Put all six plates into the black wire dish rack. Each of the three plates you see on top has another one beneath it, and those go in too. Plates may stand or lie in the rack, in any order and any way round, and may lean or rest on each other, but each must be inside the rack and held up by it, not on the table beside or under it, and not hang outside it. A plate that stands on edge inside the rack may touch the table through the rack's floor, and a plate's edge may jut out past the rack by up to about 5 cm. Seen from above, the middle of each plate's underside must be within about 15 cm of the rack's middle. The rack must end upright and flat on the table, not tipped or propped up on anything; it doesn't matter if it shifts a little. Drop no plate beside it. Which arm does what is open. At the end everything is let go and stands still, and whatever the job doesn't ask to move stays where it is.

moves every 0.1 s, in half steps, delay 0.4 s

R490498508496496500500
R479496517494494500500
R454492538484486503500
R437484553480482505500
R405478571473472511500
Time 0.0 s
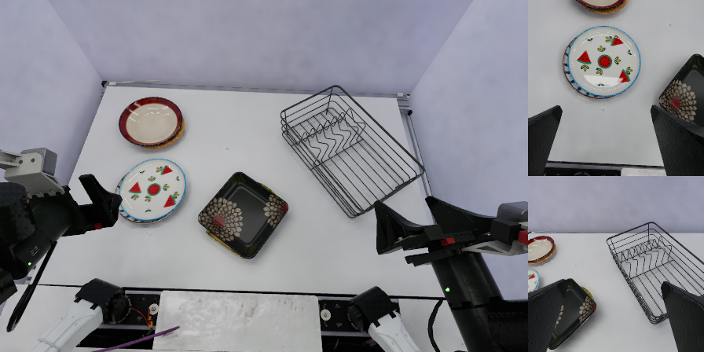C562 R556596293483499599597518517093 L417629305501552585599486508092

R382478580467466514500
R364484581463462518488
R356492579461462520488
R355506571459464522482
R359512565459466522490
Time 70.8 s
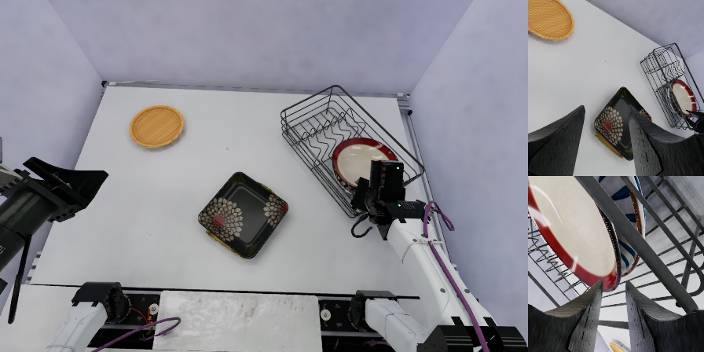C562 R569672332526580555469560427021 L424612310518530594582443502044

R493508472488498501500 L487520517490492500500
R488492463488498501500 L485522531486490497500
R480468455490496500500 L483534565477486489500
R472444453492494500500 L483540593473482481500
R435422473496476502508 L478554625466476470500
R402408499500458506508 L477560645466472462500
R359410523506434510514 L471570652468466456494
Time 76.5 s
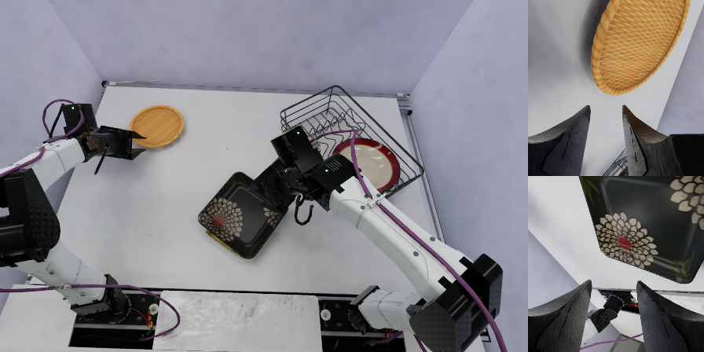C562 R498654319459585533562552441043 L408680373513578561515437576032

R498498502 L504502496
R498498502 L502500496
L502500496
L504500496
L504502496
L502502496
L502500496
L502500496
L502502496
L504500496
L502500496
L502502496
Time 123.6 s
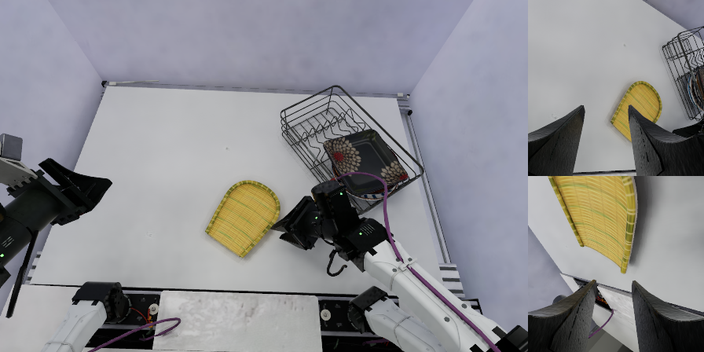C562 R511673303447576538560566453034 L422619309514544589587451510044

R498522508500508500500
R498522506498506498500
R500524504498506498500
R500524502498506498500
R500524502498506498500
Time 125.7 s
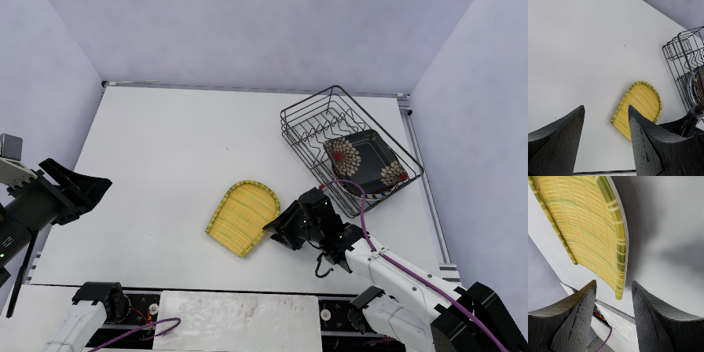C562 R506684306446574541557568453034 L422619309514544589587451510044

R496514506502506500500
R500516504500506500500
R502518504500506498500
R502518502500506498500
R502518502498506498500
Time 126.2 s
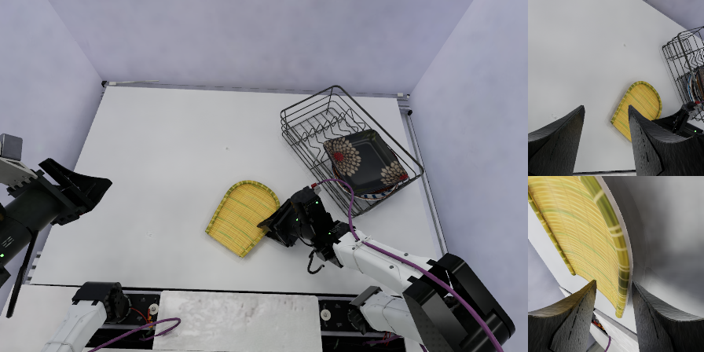C562 R503688309445572542557569455034 L422619309514544589587451510044

R502518502498506500500
R502518502498506500500
R502518502498506498500
R502518502498506498500
R502518502498506498500
R502518502498506498500
R506530502496510496500
R512542499496512494500
R512536497496510496500
R510524496498508498500
R504510500500504500466
R502506500500504500466
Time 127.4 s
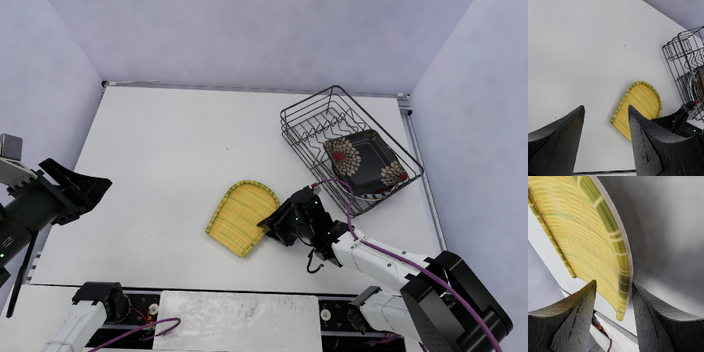C562 R503689310446573543556569454034 L422619309514544589587451510044

R504508498500502498477
R509518490496502494490
R509518490496502494491
R509518490496502494491
R509518490496502494491
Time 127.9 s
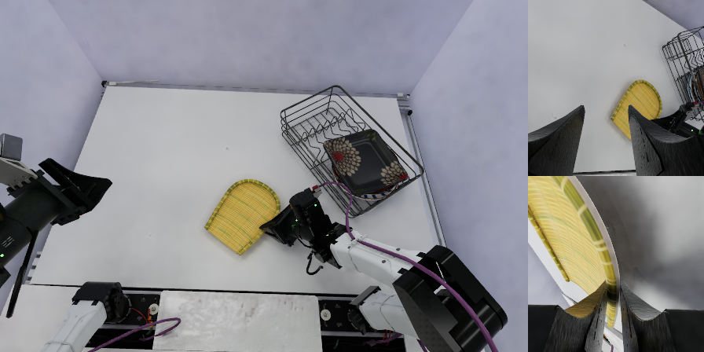C562 R503691310447572545554569453010 L422619309514544589587451510044

R509518490496502494491
R509518490496502494491
R509516490494502496491
R510516492494502496491
R510516492494502496491
R509516490494502496491
R509516490494502496491
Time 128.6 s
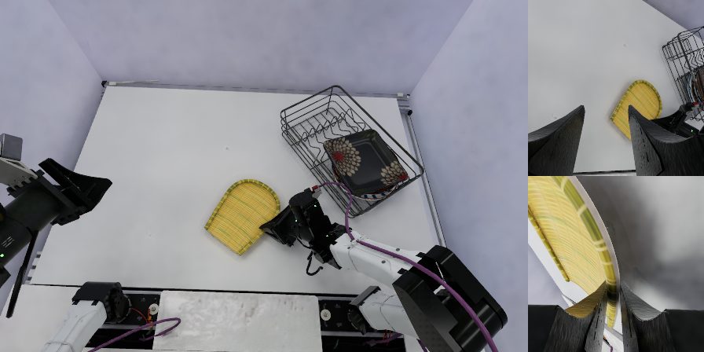C562 R503691310447572545554570453010 L422619309514544589587451510044

R510516492494502496491
R510516492494502494491
R510516492494502494491
R510516492494502494491
R510516492494502494491
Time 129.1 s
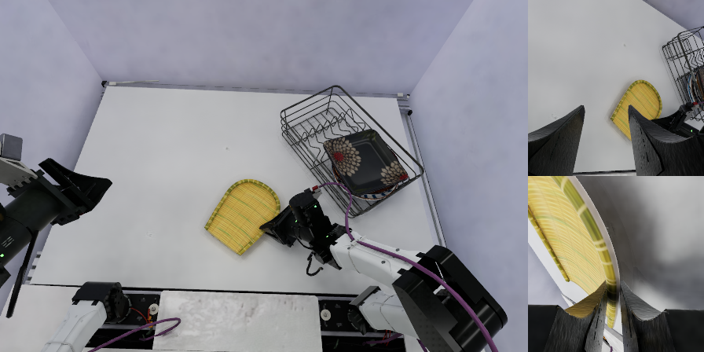C562 R503691310447572545554570453010 L422620309514544589587451510044

R506500494496500498491
R502484498498500500491
R494458502502498504491
R488434507504496508491
R481410515511496511491
R471386525515494517491
R462346534523494525491
R458314538530492531491
R480290535527496527491
R505280528523502523491
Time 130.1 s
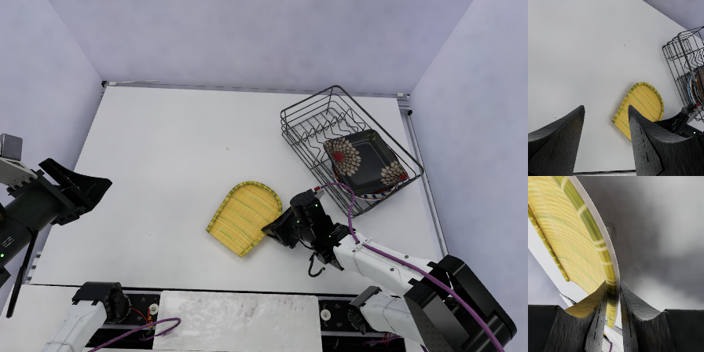C562 R504689309449574543556567451010 L422620309514544589587451510044

R545294526517510517491
R577314526513518511491
R610350531508524508491
R626374532506526504491
R636398533508528504491
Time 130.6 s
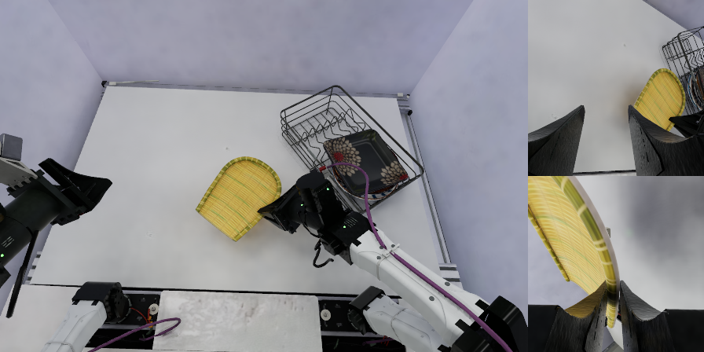C562 R502662314444565552549576458010 L422620309514544589587451510044

R640410535512528501491
R638420537516526501491
R636422541520526501491
R635430549522526501491
R635440557522526499491
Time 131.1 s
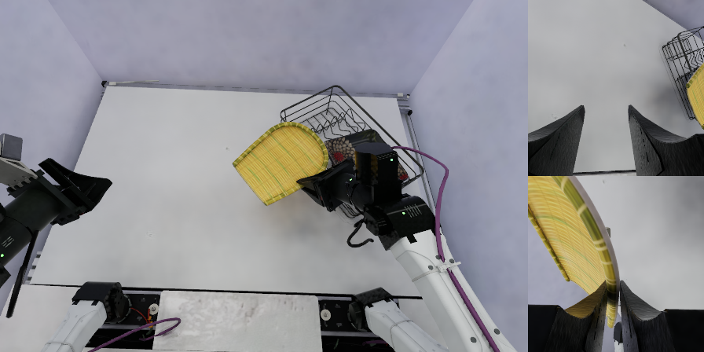C562 R531642324462566565533575443010 L422620309514544589587451510044

R635464559518526499491
R635478557514528497491
R617492552514524497491
R603498553516520495491
R572494545518510493491
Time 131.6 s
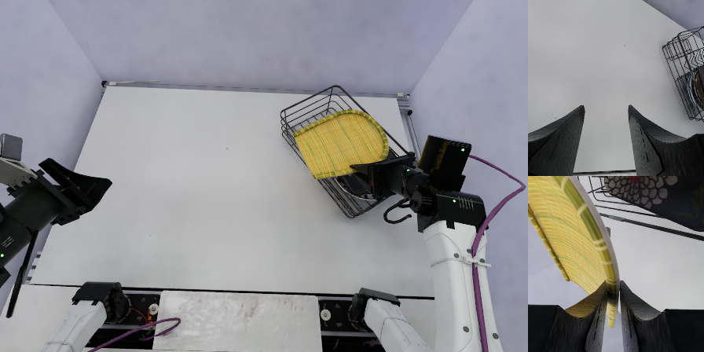C562 R559640331481568571516573434010 L422620309514544589587451510044

R552500538518504491491
R531502525516500491491
R519504517514498491491
R515490517514496491491
R515476521518496491491
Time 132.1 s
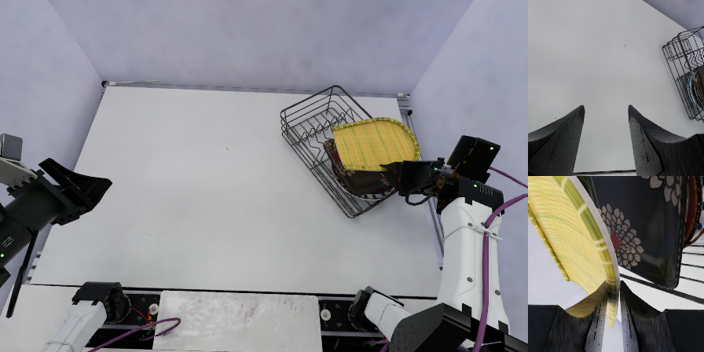C562 R579649336494574567500568426010 L422620309514544589587451510044

R515468523520494491491
R513464523520494491491
R513464523520494493491
R511464523520494493491
R511464523520494493491
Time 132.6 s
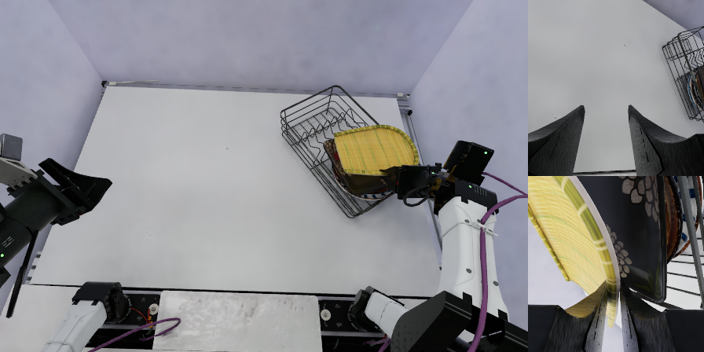C562 R581655335495576565499565424010 L422620309514544589587451510044

R511462523522494493491
R511462523522494493491
R511462523522494493491
R511462521520494493491
R511464521520494493491
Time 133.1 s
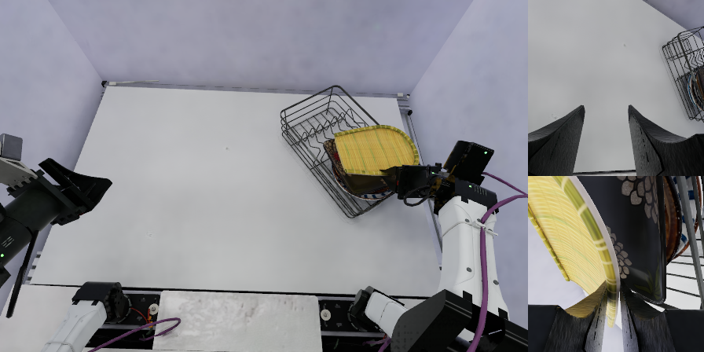C562 R581655336495576565499565424010 L422620309514544589587451510044

R507464520520494493491
R503466520518494493491
R503466520518494495491
R503468518518494495491
R503468518518494495491
R503468518516494495491
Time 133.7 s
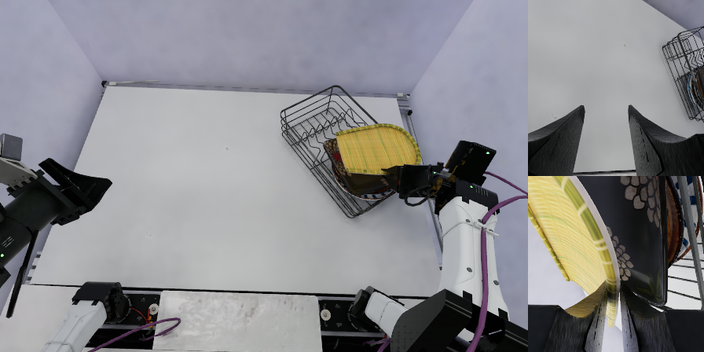C562 R582655336496575566499566425010 L422620309514544589587451510044

R501468516516494495491
R501468516516494495491
R501470516516494495491
R501468516516494495491
R501470516516494495491
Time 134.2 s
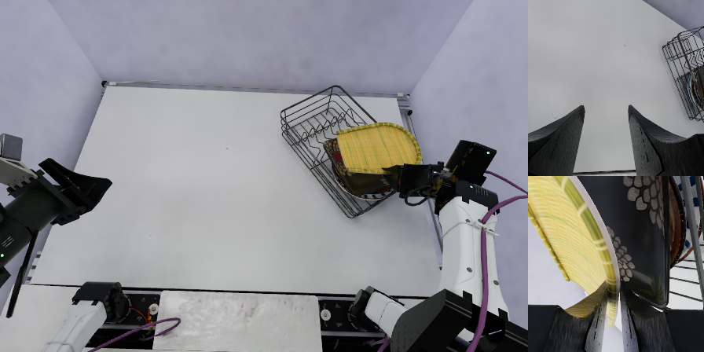C562 R582654336496575566500567425010 L422620309514544589587451510044

R501468516516494495491
R501468516516494495491
R501470516516494495491
R501470516516494495491
R503478518516488495491
R503486522514484493491
R505510528514474491491
R508532532514468491491
R505542528514470491491
R503544522516476493491
R499528514514482493491
R500514510512488495491
R502504508510490494514
R500502506506492496513
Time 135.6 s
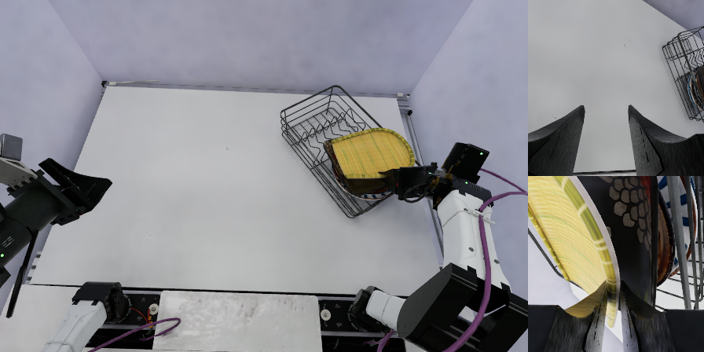C562 R583664338491577563508564424010 L422620309514544589587451510044

R498502504504492496512
R498496504506492498500
R498494504506494498500
R498494506506494498500
R498494506506494498500
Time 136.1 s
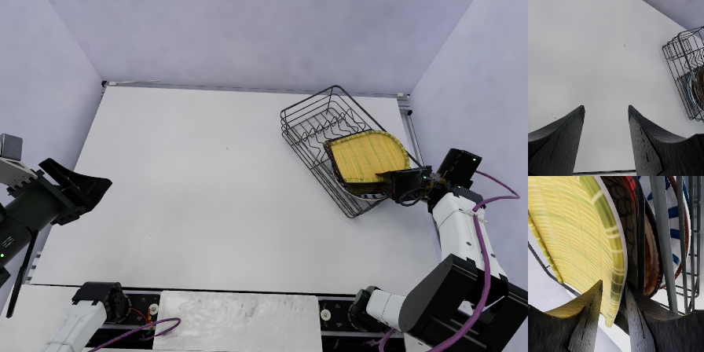C562 R583668338490576565511566425022 L422620309514544589587451510044

R500486500506494498500
R500478494506494498500
R500478494506494500500
R500478496506496500500
R498478498506494500500
R496476500508494500500
R496476500508494500500
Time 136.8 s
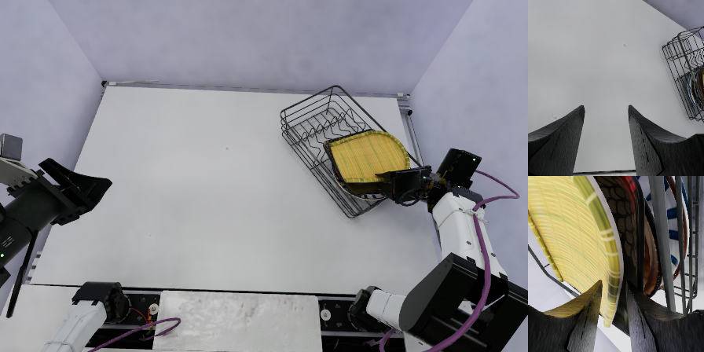C562 R583668338490576564512565425022 L422620309514544589587451510044

R496476500508494500500
R498476502508494500500
R498476502508494500500
R498476502508494500500
R498476502508496500500
R498476502508496500500
R498476502508496498500
R498478502508496498500
R498478502508496498500
R500466492508496498500
